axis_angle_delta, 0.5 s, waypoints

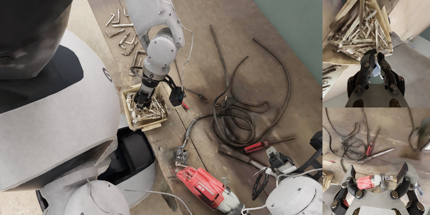R 460 -348 220, 55 14 -82, 26 -97 1, 120. L 186 20 90, -47 -22 -86, -57 -67 48, 3. Camera 145 -233 775, 14 30 -94, 91 -42 0

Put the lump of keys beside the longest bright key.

left position: 1.2 1.3 4.2; rotation: -0.78 0.51 0.36 25.8; gripper: 0.0
